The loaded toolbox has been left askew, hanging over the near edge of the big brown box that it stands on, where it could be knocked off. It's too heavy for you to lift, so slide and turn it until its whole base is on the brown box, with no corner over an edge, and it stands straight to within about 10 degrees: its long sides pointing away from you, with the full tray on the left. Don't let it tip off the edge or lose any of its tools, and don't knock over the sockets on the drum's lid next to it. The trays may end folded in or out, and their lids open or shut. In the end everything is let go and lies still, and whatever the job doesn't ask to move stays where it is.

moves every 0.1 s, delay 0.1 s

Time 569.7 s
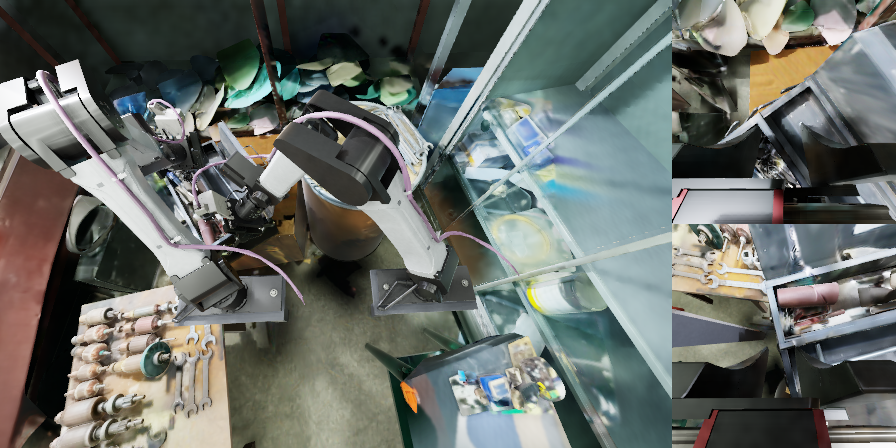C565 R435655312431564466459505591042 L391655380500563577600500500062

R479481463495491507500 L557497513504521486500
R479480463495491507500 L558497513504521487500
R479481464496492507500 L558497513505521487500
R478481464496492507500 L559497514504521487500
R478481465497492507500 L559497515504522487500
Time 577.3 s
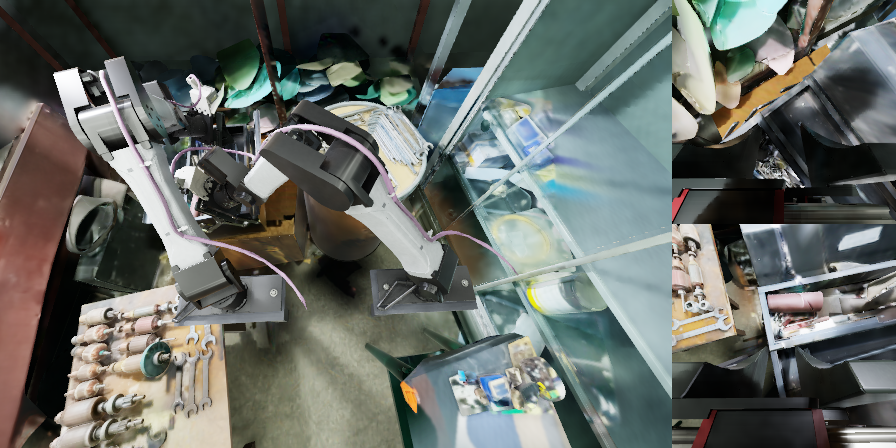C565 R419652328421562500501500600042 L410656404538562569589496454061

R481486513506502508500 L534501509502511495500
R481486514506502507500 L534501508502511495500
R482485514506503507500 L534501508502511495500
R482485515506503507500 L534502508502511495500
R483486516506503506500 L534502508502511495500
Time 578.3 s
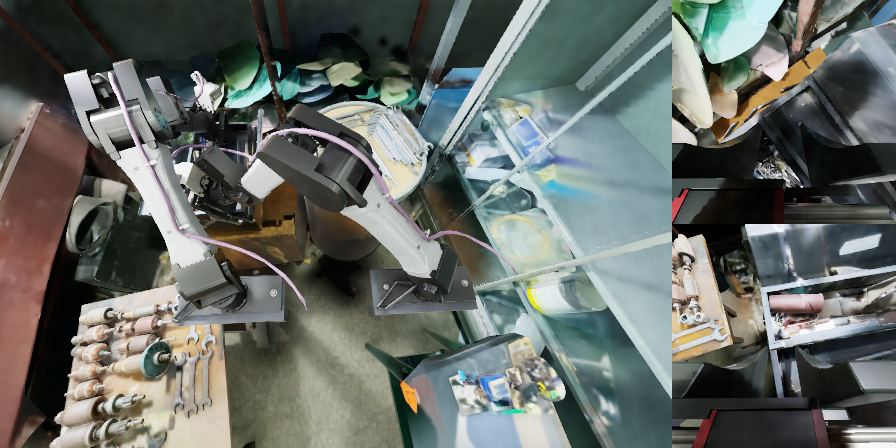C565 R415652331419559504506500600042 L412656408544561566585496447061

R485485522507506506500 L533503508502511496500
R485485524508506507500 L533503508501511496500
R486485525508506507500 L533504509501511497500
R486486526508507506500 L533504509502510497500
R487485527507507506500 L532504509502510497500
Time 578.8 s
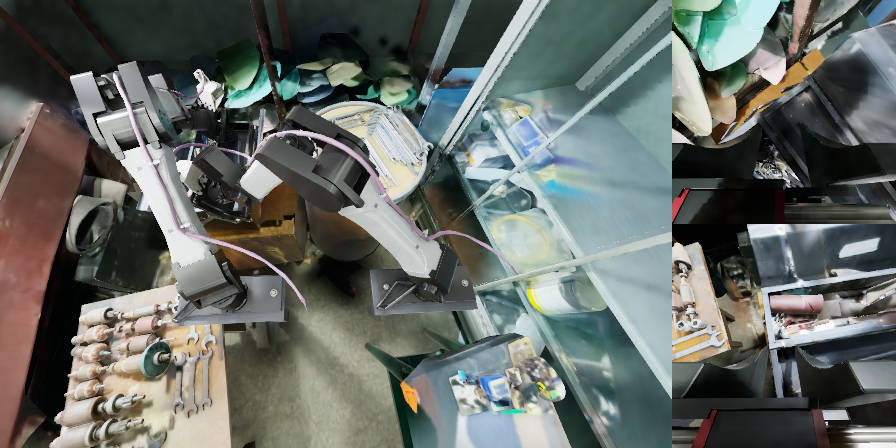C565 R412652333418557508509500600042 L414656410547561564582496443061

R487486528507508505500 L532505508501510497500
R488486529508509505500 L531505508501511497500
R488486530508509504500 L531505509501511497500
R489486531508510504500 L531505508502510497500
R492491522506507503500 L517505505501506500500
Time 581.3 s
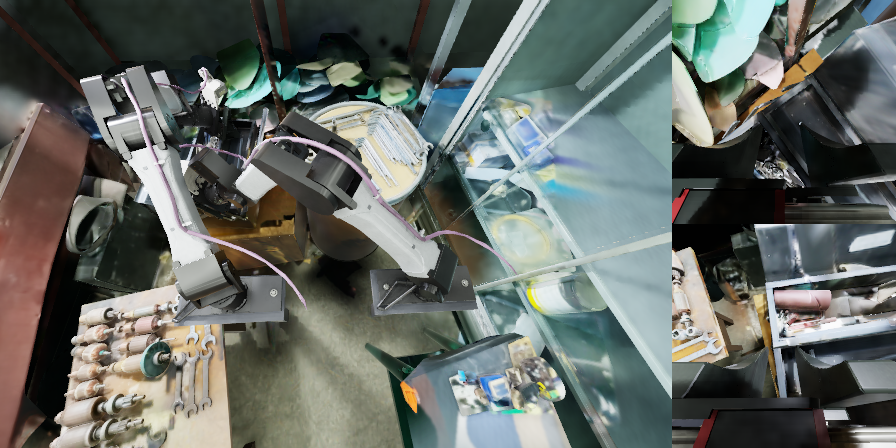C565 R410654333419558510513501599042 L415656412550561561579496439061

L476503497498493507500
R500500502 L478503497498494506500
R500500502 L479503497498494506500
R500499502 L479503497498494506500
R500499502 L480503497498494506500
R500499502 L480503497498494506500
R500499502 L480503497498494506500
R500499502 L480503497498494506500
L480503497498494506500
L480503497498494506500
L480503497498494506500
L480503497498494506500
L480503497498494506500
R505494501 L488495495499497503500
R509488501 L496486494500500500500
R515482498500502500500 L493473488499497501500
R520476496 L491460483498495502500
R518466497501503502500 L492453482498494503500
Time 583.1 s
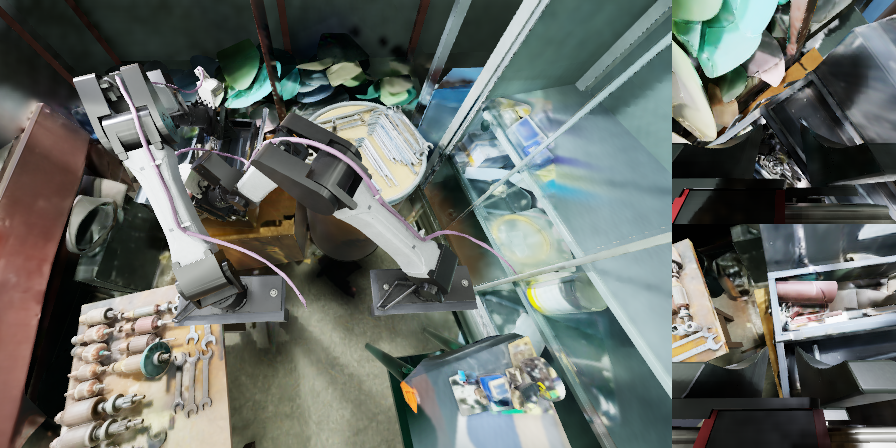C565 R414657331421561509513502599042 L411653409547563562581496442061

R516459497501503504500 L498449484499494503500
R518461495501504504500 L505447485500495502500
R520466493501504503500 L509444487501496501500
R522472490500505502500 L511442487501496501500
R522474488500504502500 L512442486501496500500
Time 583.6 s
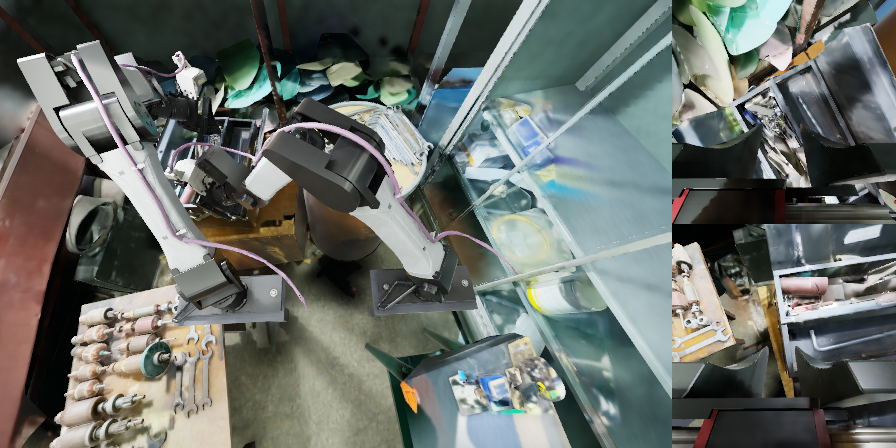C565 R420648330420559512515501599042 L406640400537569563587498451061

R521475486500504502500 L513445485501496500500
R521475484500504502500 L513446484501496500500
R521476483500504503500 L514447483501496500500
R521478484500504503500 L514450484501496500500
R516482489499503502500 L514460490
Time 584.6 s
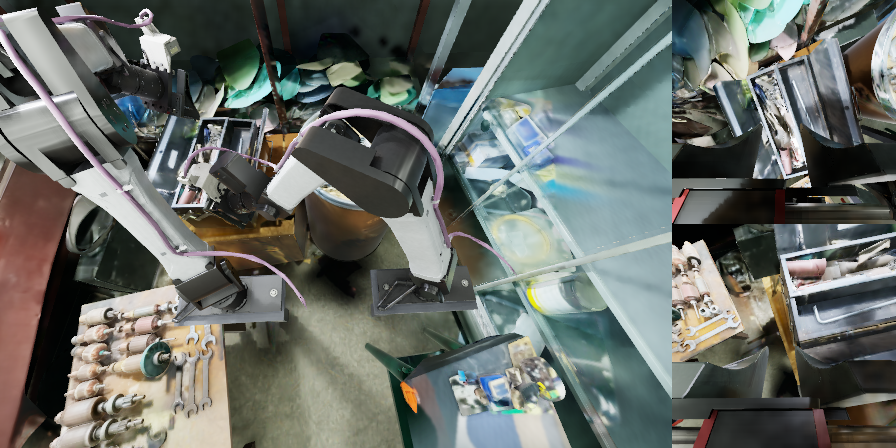C565 R432641322421559516520501598042 L404616387523574563594500465061

R509486492500502502500 L516475497503501499500
R509487493500502503500 L517477497503502498500
R509487493500502503500 L518478497503502498500
R509488493 L518478497503502498500
R508488493 L518478497503502498500
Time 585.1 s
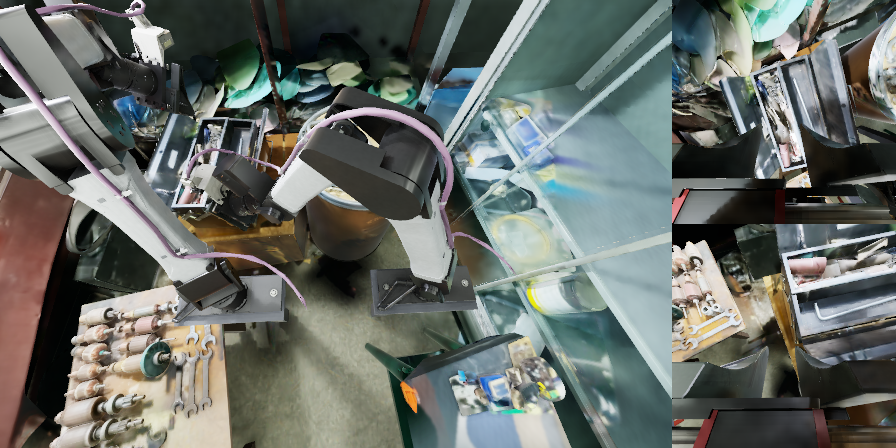C565 R434641320421559517521500598042 L403612384520575563595501468061

R507488495 L518480499503503498500
R506488495 L517483501503503497500
R505489496 L517485502503504497500
R505489496 L517485503503504497500
R505489496 L517485504504504498500
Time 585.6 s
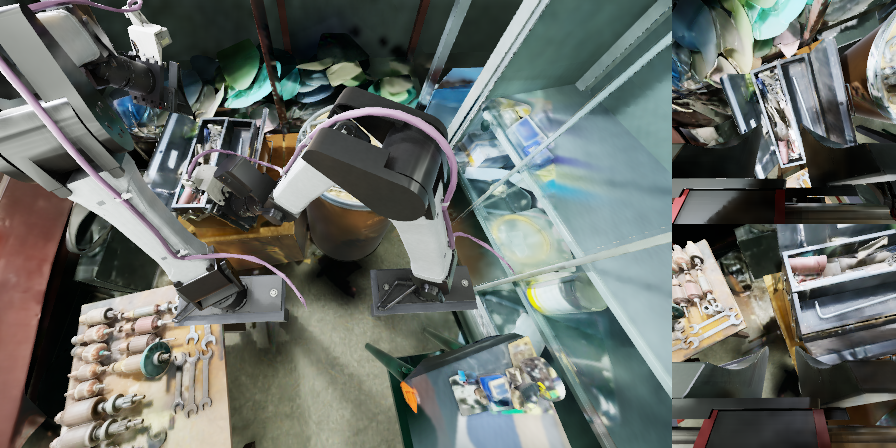C565 R435640320421559517521500598042 L403610383519576563595501469061

R505489496 L517484505504504498500
R502490497 L516484505504504498500
R501494498 L513488504504503498500
R501499498 L511493503502503498500
R502502499 L508498502
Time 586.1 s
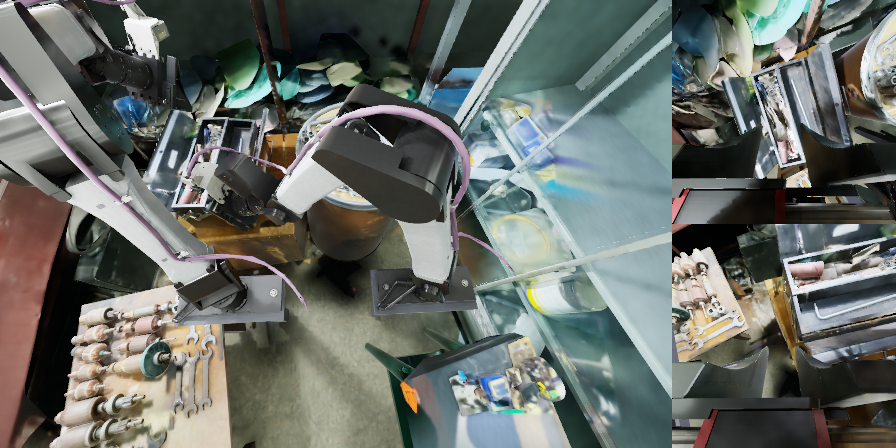C565 R436637319420557518522501598042 L405607383521573565595501468061

L504501501
hold
hold
hold
hold
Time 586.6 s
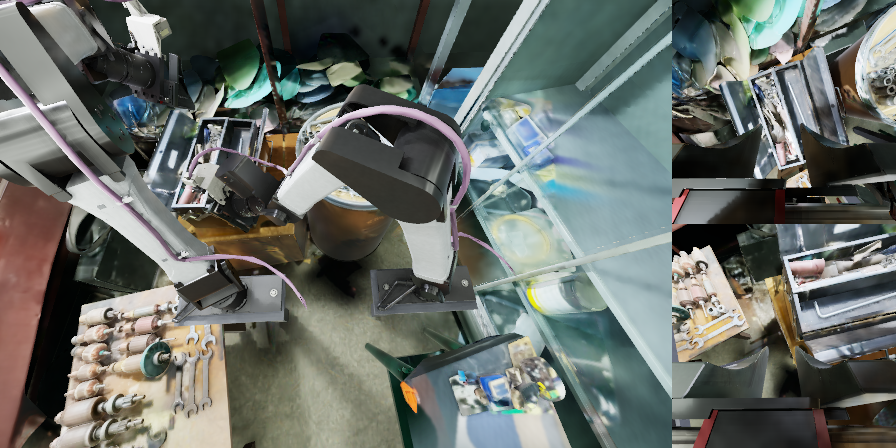C565 R436637319420557517522501598042 L407606383523573565594500467061

hold
hold
hold
hold
hold
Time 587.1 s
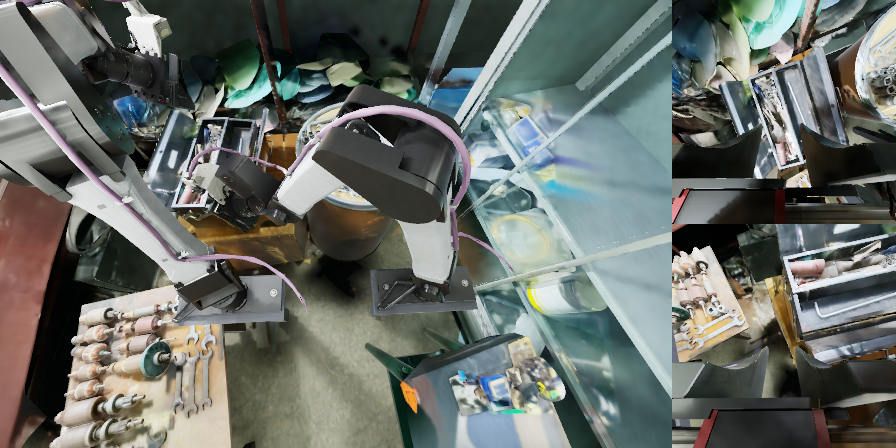C565 R436637319420557518522501598042 L407606383523573565594500467061

hold
hold
hold
hold
hold
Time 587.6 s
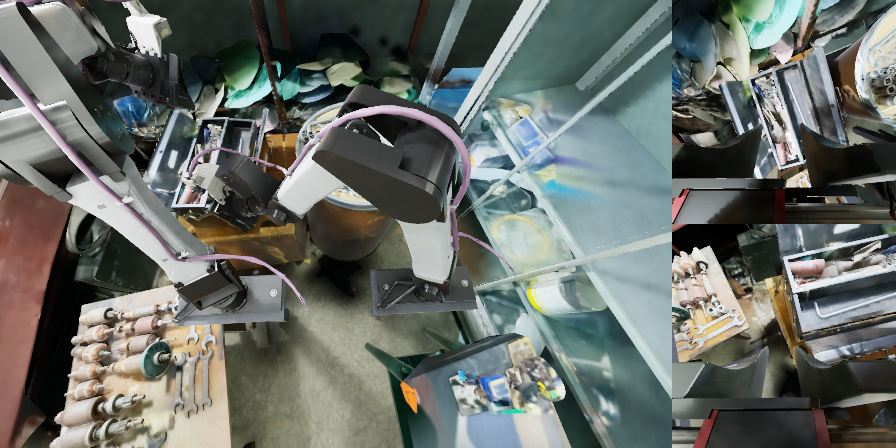C565 R436637319420557518522501598042 L407606383523573565594500467061

done
